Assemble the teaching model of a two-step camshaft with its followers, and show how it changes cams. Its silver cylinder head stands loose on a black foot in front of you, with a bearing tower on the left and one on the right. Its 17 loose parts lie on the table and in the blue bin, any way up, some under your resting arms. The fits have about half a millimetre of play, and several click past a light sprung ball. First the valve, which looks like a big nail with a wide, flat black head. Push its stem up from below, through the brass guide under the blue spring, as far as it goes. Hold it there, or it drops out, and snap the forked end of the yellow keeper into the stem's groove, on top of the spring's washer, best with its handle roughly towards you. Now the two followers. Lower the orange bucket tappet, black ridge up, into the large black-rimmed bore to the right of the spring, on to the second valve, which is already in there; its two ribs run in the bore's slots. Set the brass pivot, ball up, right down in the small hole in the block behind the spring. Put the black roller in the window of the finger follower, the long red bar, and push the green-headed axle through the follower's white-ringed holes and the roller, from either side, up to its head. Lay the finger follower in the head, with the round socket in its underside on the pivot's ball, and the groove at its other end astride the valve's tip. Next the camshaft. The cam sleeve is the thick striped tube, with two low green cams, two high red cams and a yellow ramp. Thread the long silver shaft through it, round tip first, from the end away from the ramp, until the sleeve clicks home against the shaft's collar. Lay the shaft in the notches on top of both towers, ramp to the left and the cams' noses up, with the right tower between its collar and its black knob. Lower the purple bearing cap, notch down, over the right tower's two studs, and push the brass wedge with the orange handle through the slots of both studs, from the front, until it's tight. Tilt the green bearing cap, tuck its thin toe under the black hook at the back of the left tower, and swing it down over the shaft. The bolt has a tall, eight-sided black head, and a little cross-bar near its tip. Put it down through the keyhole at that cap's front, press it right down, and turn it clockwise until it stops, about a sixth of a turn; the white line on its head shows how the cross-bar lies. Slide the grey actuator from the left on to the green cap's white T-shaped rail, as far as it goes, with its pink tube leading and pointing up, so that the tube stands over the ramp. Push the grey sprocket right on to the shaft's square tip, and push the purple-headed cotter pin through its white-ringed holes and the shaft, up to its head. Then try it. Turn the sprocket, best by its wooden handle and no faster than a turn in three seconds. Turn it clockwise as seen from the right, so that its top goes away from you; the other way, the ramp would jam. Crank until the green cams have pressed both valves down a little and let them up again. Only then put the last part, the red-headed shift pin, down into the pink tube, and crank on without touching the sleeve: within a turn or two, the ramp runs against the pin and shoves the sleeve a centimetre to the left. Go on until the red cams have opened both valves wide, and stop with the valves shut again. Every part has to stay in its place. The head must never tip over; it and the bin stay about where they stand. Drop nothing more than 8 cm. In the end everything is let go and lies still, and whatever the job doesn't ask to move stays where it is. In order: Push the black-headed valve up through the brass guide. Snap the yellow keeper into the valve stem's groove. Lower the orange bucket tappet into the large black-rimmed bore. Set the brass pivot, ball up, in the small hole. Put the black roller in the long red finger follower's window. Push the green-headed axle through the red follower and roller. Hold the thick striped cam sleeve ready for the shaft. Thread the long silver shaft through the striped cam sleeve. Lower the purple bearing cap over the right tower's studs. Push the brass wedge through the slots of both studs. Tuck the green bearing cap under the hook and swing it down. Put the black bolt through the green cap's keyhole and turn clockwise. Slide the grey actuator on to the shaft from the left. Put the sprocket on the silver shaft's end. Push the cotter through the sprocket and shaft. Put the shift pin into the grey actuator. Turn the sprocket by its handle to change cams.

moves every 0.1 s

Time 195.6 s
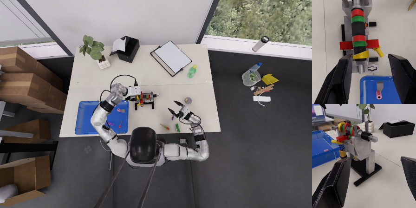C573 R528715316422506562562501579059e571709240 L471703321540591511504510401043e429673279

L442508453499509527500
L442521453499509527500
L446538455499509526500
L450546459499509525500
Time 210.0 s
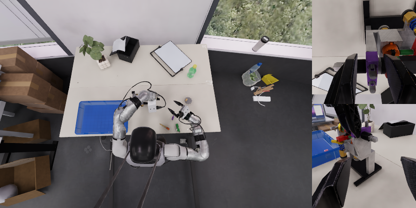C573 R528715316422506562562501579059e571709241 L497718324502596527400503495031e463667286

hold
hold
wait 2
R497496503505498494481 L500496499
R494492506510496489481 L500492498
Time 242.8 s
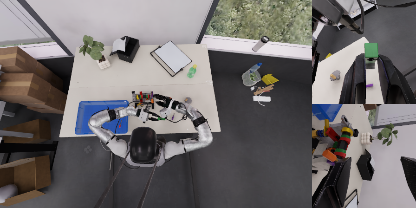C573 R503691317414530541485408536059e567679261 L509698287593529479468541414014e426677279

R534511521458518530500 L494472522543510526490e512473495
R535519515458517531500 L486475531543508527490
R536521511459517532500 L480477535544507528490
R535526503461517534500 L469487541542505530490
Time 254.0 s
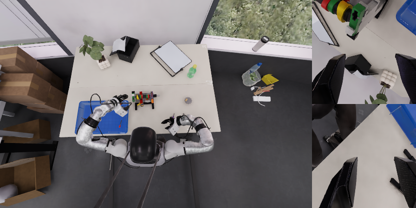C573 R517733282428568489440446560043e570683254 L452705320528578555428555459060e414676259

R535539504522482471500 L480498503481483452500
R541536512522484470500 L484499500482483452500
R545534517522486469500 L485499499483483452500
R552529524523488468500 L488501496483483453500
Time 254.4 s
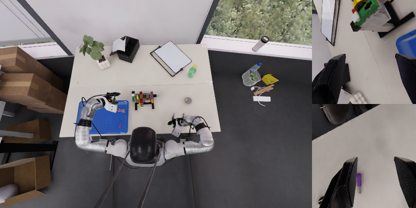C573 R532745286459591499414462533043e570682254 L445705321557566549476570433060e412680255

R557525530523491466500 L490502494484483453500
R558517532522493468500 L491504491484482452500
R554511531520495470500 L492505489484482452500
R542506524515497478500 L494507486483481452500
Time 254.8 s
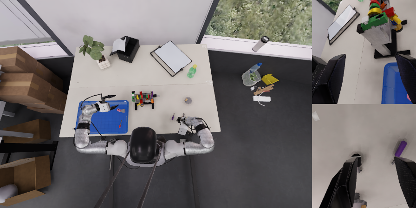C573 R551751295494598519402490519043e570682253 L441708317576540552527553420060e411683251

R530503518511499484500 L495509484483481451500
R517501510505500491500 L497511483484482455500
R508500504502500496500 L498512484486483459500
R503501501 L498511487489487469500
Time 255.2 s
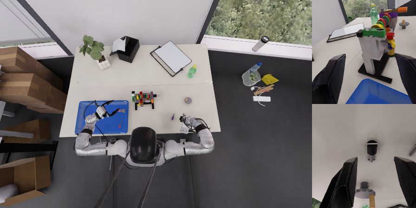C573 R556751298503597525402498518043e570682253 L441711312577512562560515422060e410684247

L498509489492490478500
L498506494496494488500
L498504496497496494500
L497503498498498497500
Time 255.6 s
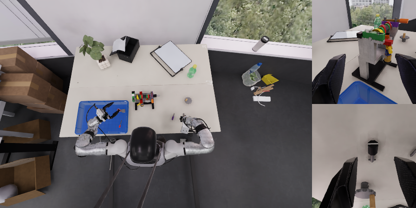C573 R556751298503597525402499518043e570682253 L441712310575505566566504425060e410684248

L497503498498498498500
L498504498498498499500
L499503498
L499502499
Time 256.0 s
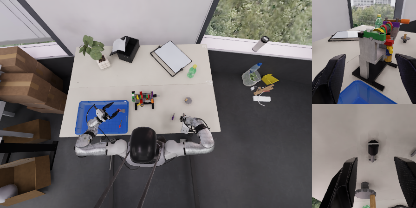C573 R556752298504597525402499518043e570682253 L440713310574504567567502426060e410684247

L500502499
L500502499
hold
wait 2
R501511504
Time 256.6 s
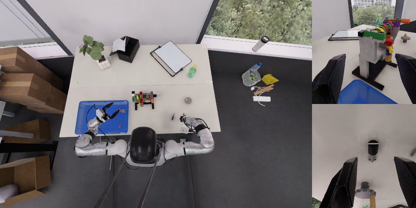C573 R556752298504597525402499518043e570682254 L440713310574505568568502426060e410684247

R502523508500501501500
R504527508
R505523507
R503516505
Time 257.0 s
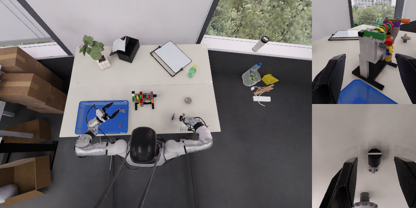C573 R557760301503597525402498519043e570686258 L440713310574505568568502426060e410684247

R502512503
R502506501
R501503500
R501501499500500500462
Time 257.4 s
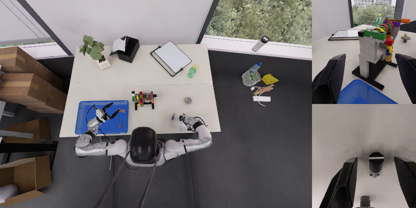C573 R557762301503597526402498519036e569687259 L440713310574505568568502426060e410684247

R500501499499500500462
R500501499499500500476
R501501498499500500491
R500501498499500500491
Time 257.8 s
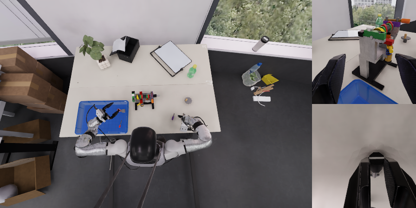C573 R557762302503597526402498519015e569687259 L440713310574505568568502426060e410684247

R500501498499500500491
R500496498
R500491499
R500482500
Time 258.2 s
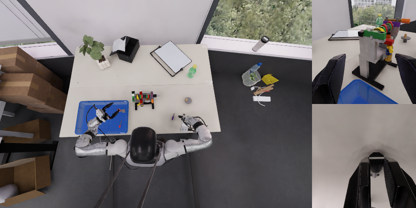C573 R558761301504597524402499519015e569686259 L440713310574505568568502426060e410684247

R499475502
R498482501
R497491500
R498497501
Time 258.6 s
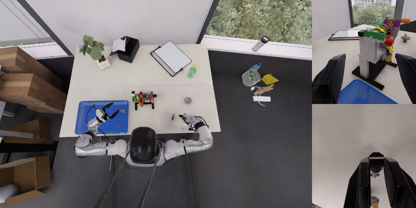C573 R558756301504597524402499519015e569684257 L440713310574505568568502426060e410684247

R498497502
R499497503
R499497503
R499498502
hold
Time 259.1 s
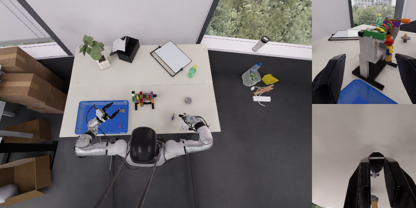C573 R557756301503597525402499519015e569684257 L440713310574505568568502426060e410684247

hold
hold
hold
R495492508503501502490
R490485515505503504490
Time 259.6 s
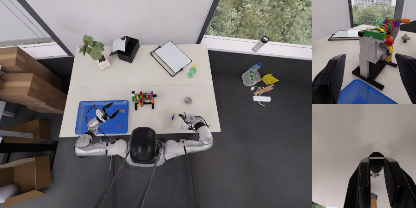C573 R556754303502596527402497519015e569684257 L440713310574505568568502426060e410684247

R480472528508506508490
R472463536510508511490
R465456543511510515490
R463454543511512517490
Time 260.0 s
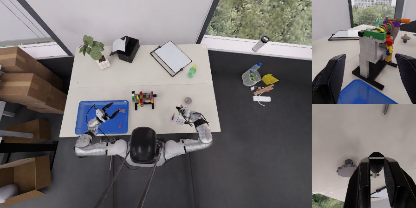C573 R547741315494592539405482527015e568683260 L440713310574505568568502426060e410684247

R461450543510513519490
R461448542509514520490
R460447540507515522490
R459447539506516524490
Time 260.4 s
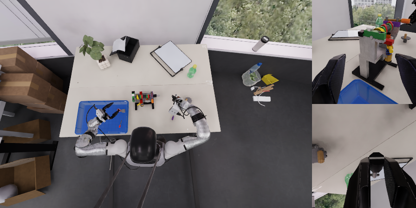C573 R533724330480584550417458538015e565682268 L440713310574505568568502426060e410684247

R457446536503517527490
R456445534500518529490
R452446530495519533490e477500529
R447450526491519537490e473501530
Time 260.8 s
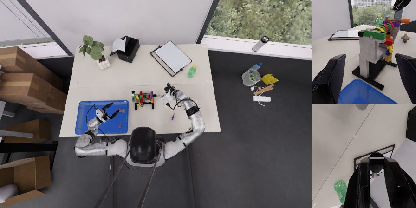C573 R516707341464576554445436553015e558681277 L440713310574505568568502426060e410684247

R442455517483519541490
R439463509476517542490
R436476494469511541490
R436486485465507538490
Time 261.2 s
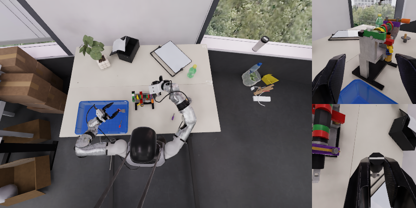C573 R494698343438567541488440579015e547682286 L440713310574505568568502426060e410684247

R438495472461501535490
R437501464459496532490
R446502460462493527490
R452501459466491523490
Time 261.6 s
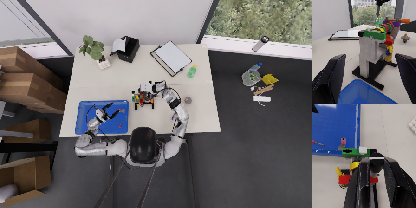C573 R474700331415552509499482598015e539687291 L440713310574505568568502426060e410684247

R468500468476492516490
R476499475484493512490
R488496487493496506490
R493495493498497503490
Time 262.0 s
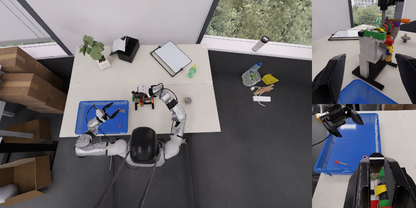C573 R468702325409542495495502600015e537691292 L440713310574505568568502426060e410684247

R496495497
R496495497
R496495497
R496495497
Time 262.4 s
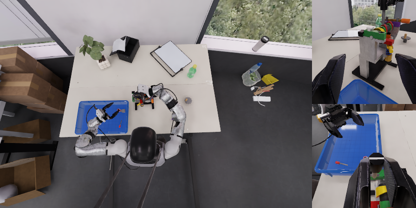C573 R467702324409541494495502600015e537691292 L440713310574505568568502426060e410684247

R496495498
R497496499
R499498499
hold
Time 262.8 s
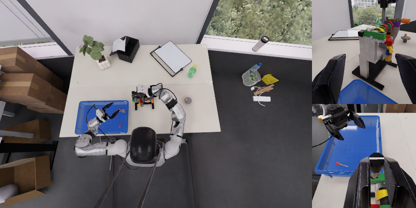C573 R466700324409541494493501600015e536691292 L440713310574505568568502426060e410684247

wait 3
R498504500
R496508500
R494511500
R493512499
R495510499
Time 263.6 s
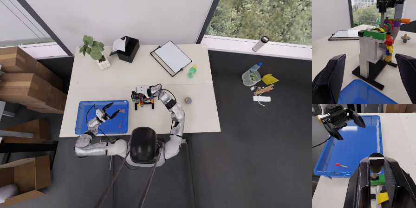C573 R465703324409540493493501600015e536693292 L440713310574505568568502426060e410684247

R497509500
R499506500
R499505500
R499503500
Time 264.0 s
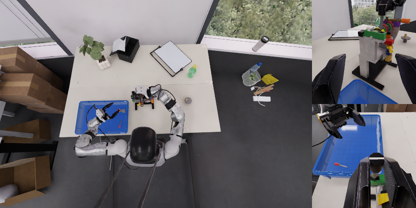C573 R464704324409540493493501600015e536693292 L440713310574505568568502426060e410684247

R499503500
R500503500
R500503500
R500503500
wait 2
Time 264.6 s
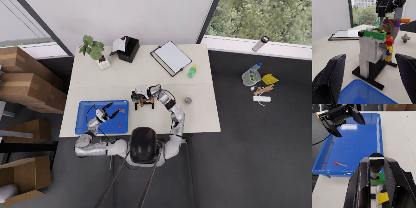C573 R464705324409541494493501600015e536694292 L440713310574505568568502426060e410684247

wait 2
R499500500
R499501500
R499502500
R500503501
R500504500
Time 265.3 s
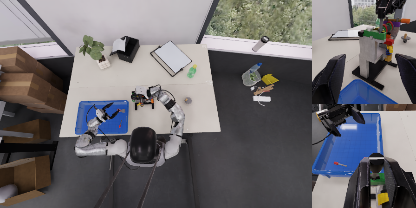C573 R464706324409541494493501600015e536694292 L440713310574505568568502426060e410684247

R500504500
R500504500
R499504500
R499504499
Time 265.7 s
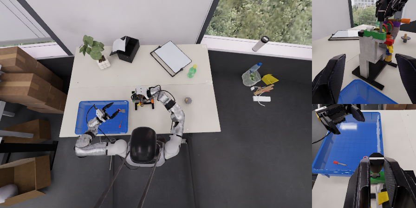C573 R464707324409541494493501600015e536695292 L440713310574505568568502426060e410684247

R500504499
R500503499
hold
hold
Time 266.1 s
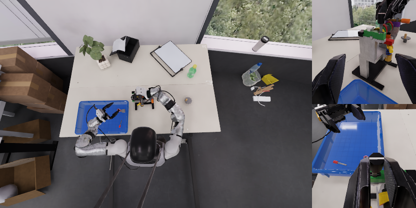C573 R464708323409541493493501600015e536696292 L440713310574505568568502426060e410684247

hold
R500502501
R500505501
R500507500
R500508500
R500506500
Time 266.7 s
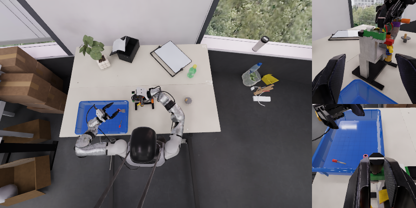C573 R464710324409541494494501600015e536697292 L440713310574505568568502426060e410684247

R499504500
R499503500
R499502500
R500502500
